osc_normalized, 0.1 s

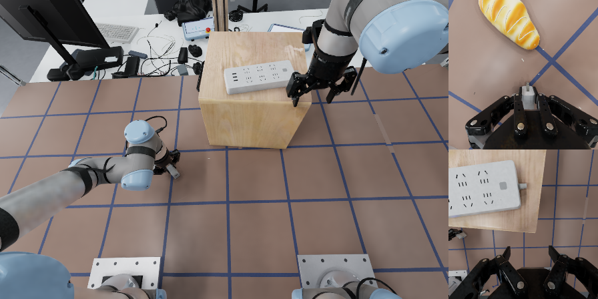R 516 -251 361, -4 -5 -100, 1 -100 5, 88. L 461 240 26, 0 0 -100, 64 -77 0, 29. Camera 177 -21 796, 43 3 -90, -2 -100 -5

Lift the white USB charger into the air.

[0.000, 0.000, 0.000, 0.000, 0.000, 0.000, -0.99, -0.001, 0.000, 0.040, 0.000, 0.000, 0.000, 1.00]
